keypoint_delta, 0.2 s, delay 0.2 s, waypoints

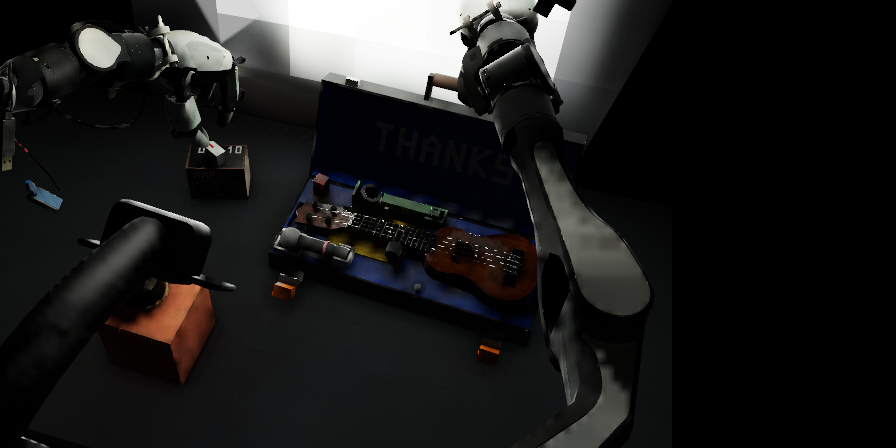R 182 711 830, -47 82 33, 23 -24 94, 41, tips -48 -105 67, -48 -38 72, -30 -74 2, -42 -74 -12, -52 -71 -29. L -171 810 837, 28 93 -25, 51 7 86, 31, tips 10 -98 78, 11 -41 79, 18 -73 14, 36 -72 5, 55 -70 -2. Camera 938, 0 77 64, 100 0 0

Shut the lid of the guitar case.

R487505513506501505510506496t500499500i500501500 L499500501504499504499499495t500501500i500499500
